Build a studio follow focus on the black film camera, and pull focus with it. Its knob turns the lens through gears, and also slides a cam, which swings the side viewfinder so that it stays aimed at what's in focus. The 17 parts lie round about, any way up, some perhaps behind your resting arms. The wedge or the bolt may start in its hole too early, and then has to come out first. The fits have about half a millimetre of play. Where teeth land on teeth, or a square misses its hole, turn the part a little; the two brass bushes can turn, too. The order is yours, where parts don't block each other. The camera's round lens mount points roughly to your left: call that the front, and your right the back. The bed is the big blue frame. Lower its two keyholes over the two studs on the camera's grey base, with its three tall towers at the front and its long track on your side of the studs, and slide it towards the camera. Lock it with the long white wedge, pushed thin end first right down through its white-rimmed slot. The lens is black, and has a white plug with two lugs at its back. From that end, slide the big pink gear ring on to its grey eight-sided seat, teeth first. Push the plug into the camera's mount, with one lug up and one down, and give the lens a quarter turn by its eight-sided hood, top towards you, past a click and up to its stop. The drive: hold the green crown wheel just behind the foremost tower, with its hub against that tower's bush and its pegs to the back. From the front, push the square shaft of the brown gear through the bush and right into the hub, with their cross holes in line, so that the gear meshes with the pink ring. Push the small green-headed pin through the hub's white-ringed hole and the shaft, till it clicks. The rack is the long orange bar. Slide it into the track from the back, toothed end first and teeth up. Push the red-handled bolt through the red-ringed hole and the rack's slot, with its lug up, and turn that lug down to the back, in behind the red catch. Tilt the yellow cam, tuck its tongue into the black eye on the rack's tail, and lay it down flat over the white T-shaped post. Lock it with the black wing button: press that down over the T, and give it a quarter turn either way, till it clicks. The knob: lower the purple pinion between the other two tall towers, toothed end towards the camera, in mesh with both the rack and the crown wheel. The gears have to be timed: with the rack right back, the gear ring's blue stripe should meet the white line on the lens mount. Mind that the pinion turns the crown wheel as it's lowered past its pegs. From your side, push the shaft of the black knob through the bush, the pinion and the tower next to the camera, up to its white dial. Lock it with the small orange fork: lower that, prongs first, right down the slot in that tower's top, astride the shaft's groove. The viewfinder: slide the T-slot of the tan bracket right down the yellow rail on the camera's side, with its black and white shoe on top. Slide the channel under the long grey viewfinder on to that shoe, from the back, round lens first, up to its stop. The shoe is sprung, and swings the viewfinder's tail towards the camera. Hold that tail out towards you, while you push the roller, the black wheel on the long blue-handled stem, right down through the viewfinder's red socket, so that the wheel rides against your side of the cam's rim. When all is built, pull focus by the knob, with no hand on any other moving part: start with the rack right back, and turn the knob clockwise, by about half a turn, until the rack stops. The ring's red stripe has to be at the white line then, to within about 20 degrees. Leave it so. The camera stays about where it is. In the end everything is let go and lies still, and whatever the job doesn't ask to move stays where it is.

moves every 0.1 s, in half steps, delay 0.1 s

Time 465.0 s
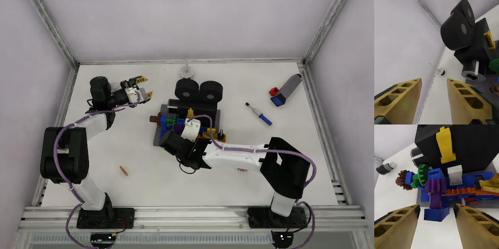C561 R495720359483571569593535486058 L465695406581513557535567435044

R504490499 L510538560458478487500
R502502499 L513544563457476485500
R500504500 L515546567455472486500
R499504498 L514540558464478488500
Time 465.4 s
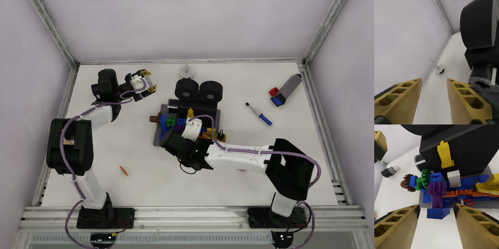C561 R496717359483569571592536486058 L467698416576519562545553428044

R499504498 L518546557461474487500
L519552562459470484500
L516544554465476487500
L520552556462472486500
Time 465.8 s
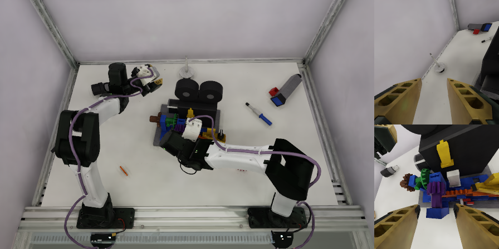C561 R496717359484569571592536486058 L471703424570525567556539427044

L522556560460468486500
L517546551468474487500
L520556549465470487500
L522564552462466486500
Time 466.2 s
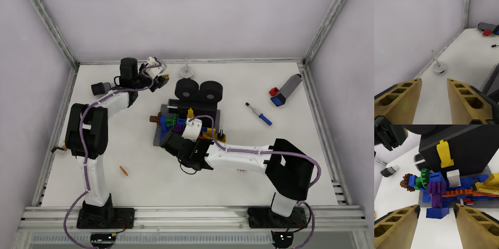C561 R496717359484569571592536486058 L476709431564532570565526429044

L518554546471472488500
L524562544470468486500
L523568542468464487500
L517556541474468489500
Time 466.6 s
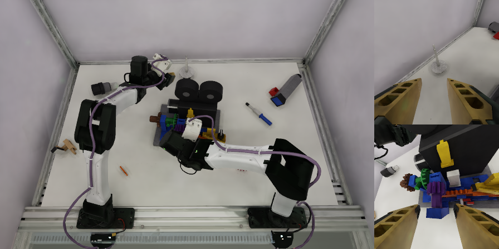C561 R496717359484569571592536486058 L480715437556539573575513435044

L520556535476472489500
L516552528479474490500
L517550530482474490500
L516548525483478492500
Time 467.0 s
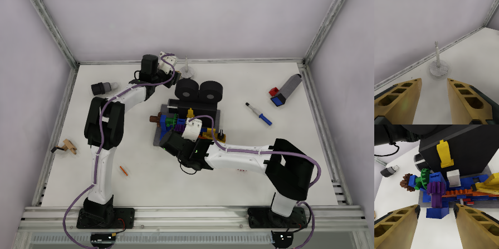C561 R496717359484569571592536486058 L485721441549544575583504444044

L512542518486482493500
L508536516491488494500
L509530513494490494500
L511526514497494495500
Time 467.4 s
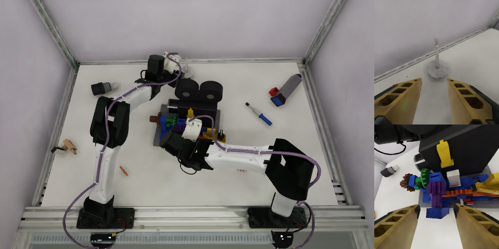C561 R496717359484569571592536486058 L488724443545547576586500449044

L516526514497496495500
L518526512498496497500
L518526512
L511526510
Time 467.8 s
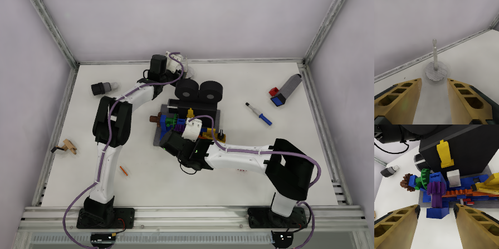C561 R496717359484569571592536486058 L490725444545546576586499450044

L505524508
L500522507
L498522508
L498522508
L498522508
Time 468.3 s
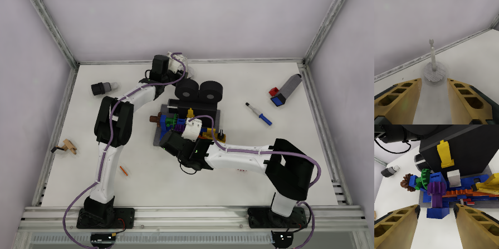C561 R496717359483569571592536487058 L491725444545547576587499450044

L499520506
L499510506
L499496506
L499490506
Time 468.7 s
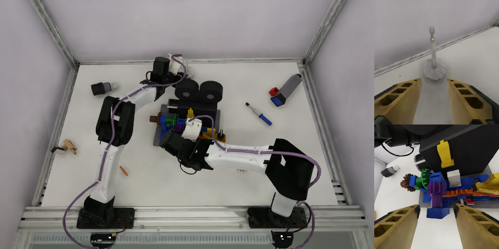C561 R496717359483569571592536487058 L491729444544549576587498451044

L501488504
L501490504
L501490504
L501492504
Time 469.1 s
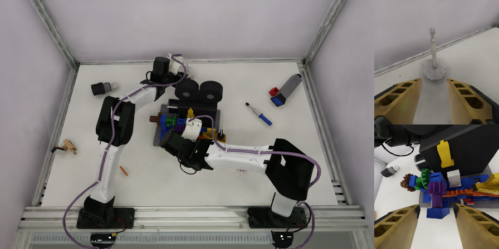C561 R496717359483569571592536487058 L491729444544548576587497451044

L499494503
L499496503
hold
hold
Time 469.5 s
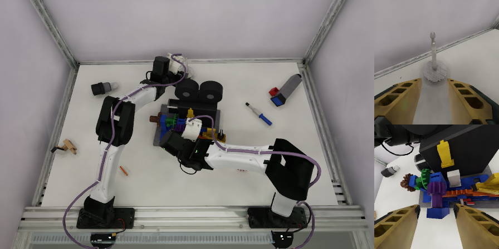C561 R496717359483569571592536487058 L491728445544547577587498451044

hold
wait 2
L499510506496496501500
L502520511494494502500
L512530523494492502492
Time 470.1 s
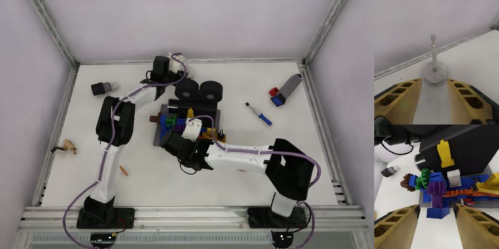C561 R496717359483569571592536487058 L492727446544546577588498452044

L522544526489492502492
L526552521488496503495
L526552511488498503500
L522548505488500503500
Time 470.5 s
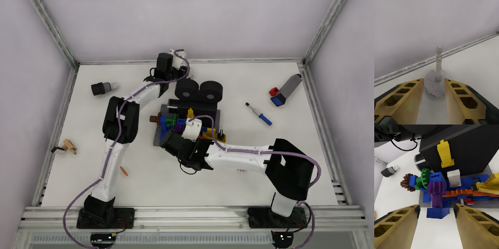C561 R496717359483569571592536487058 L494729453542544580589498455036

L518542505488500503500
L517538504488500503500
L516536502489500505500
L512534497491500504500
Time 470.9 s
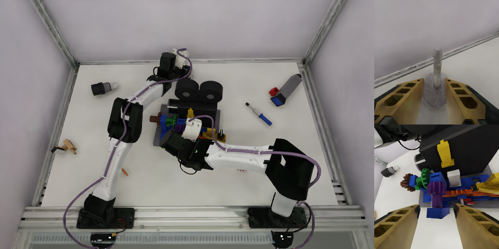C561 R496717359483569571592536487058 L496731457541543580589497455036

L513534494491502504500
L510534489491502504500
L510530489491502504500
L508528487491502504500
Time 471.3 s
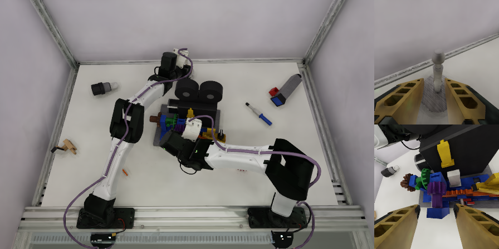C561 R496717359483569571592536487058 L497732458541543580589498455036

L508526487491502504500
L507528486488502503500
L509528485488502503500
L507526486491502504464
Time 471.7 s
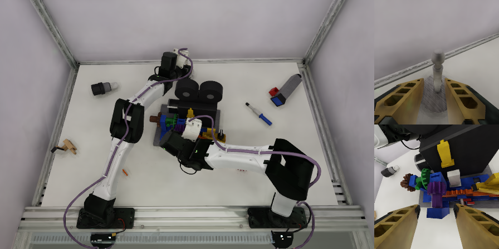C561 R496717359483569571592536487058 L497732458541544580589498455036

L507520488494502502464
L503512493496500501487
L499510496496500501492
L499510496497500499492
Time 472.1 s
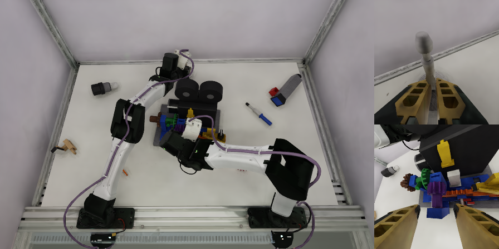C561 R496717359483569571592536487058 L498734457541546579589497455009

L499510496498500501492
L497506492494500502492
L497502488491500504492
L497478488491500504492
L498454489491500504492
L498438494497500502492
L500422500504500499492
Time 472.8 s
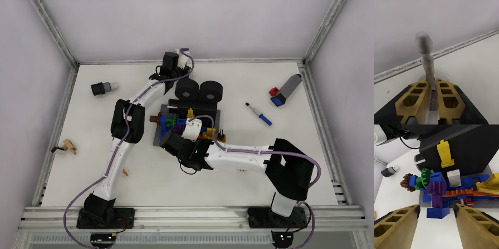C561 R496717359483569571592536487058 L498734456540550577589497455009

L502422506509500496492
L503424508511500495492
L501424509513500494492
L502424511516500495492
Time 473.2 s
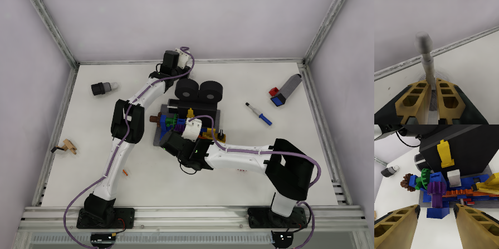C561 R496717359483569571592536487058 L497734454539553575589496455009

L502424511516500495492
L502424511516500495492
L502424511516500495492
L502426511516500495492
L502430511514500496492
L502442511511500495492
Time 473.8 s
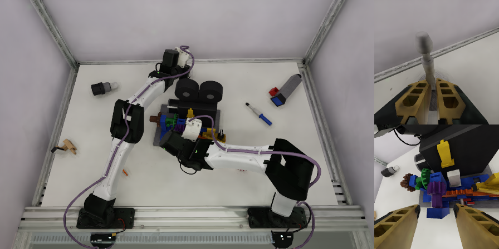C561 R496717359483569571592536487058 L497731455540552576589496455009

L503466508508500497492
L499494503
L500514500
L499518498
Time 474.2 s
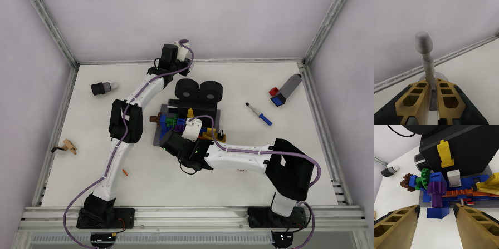C561 R496717359483569571592536487058 L498722456541547578589497455009

L499518498
L500518500
L500518500
L499518498
L499518498
L499518498
L499518498
L499514498
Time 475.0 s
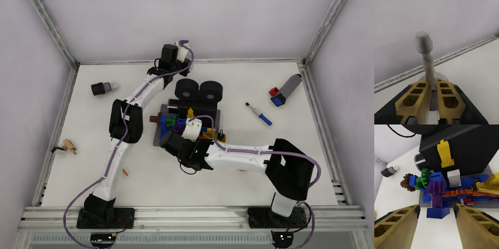C561 R496717359483569571592536487058 L498723456541547578589497455009

L499512498
L500512500
L500510500
L500508500
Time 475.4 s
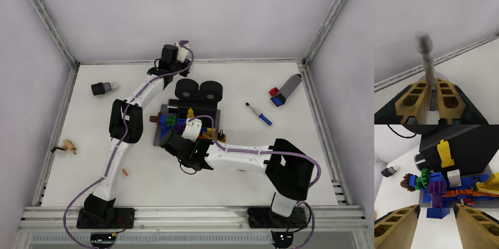C561 R496717359483569571592536487058 L498723456541547578589497455009

L500508500
R507496500499492496500 L491514482487502506492
R516490499501482490500 L483520463477506512492
R538484497500476486500 L470502443469508515492
R556468497501472487500 L459476426468508516492
R559448502505474492500 L460440424473510513492
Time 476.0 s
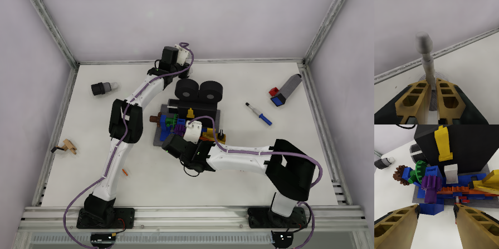C561 R499721356483572567596528493058 L496729452539556573589497455009

R564440506506472494500 L460406424480512510492
R566446502506470491500 L455400424482512509492
R574454497505468490500 L448416420478510510492
R556462497505474492500 L454446432479508509492
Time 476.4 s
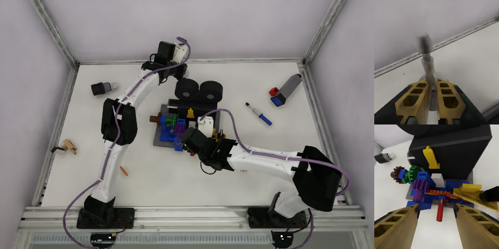C561 R510715356479573565597524505058 L492718442538564567588497453009

R556464495503472491500 L452462426477508508492
R563468490502470489500 L451466417474510507492
R581468488501468487500 L449458407472510509492
R563470487501474490500 L457450423480508506492
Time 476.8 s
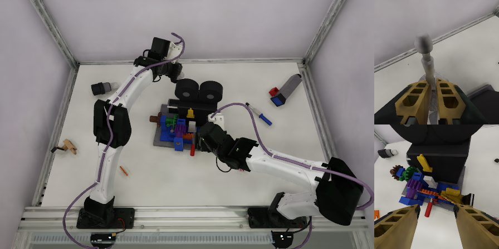C561 R520711357475573564597520516058 L487713433537571560587496452009

R558470486501470490500 L457444418482508505492
R560474482501466490500 L457448411479510504492
R575472480501464490500 L452454400474510507492
R556472480500470493500 L457462416477508505492
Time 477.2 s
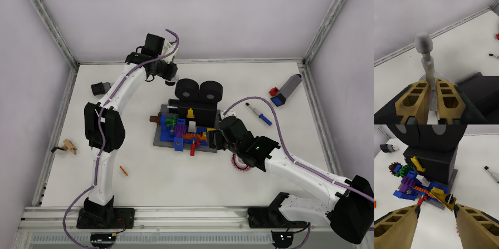C561 R530707357471574561595516526058 L482705424536575555587495450009

R548470478503468493500 L460462409478508503492
R551472479503466493500 L462466401474508500492
R565462482506466494500 L460462390470508498492
R547462481506472498500 L466462410477508498492
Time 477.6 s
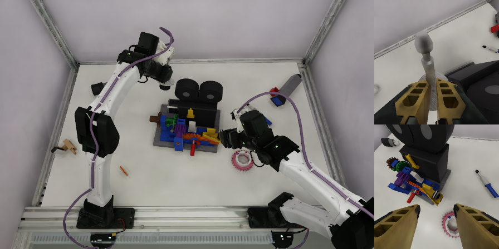C561 R541704356469575559593512535058 L478700414535580549586493450009

R536460479508468497500 L475458407476506492492
R537454483509468499500 L482458399472506487492
R550442489513470498500 L486454387466504481492
R534438490516474502500 L487460403470502484492
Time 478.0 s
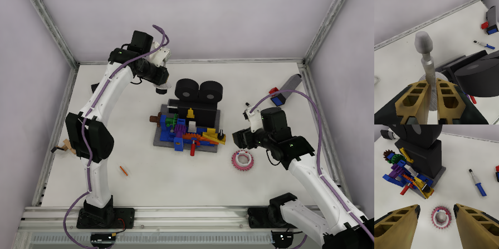C561 R552703355467576555590509542058 L476694405539582543585487448009

R526438485516470502500 L488456401469500482492
R531442485514472500500 L491458394468500480492
R545438488516474499500 L490454382464498478492
R528446489513476498500 L490460399468498480492
